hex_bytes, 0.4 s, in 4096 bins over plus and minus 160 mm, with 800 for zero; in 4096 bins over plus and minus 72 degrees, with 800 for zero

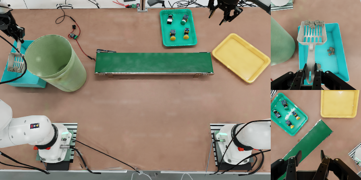R 357 601 540, 0 100 0, 70 0 -71, 55. L -694 788 574, -5 95 -31, -99 0 14, 23. Camera 1034, -2 95 32, 100 2 0

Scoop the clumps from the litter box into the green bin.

80080080080080080061A9985323D575F8549AAFF1
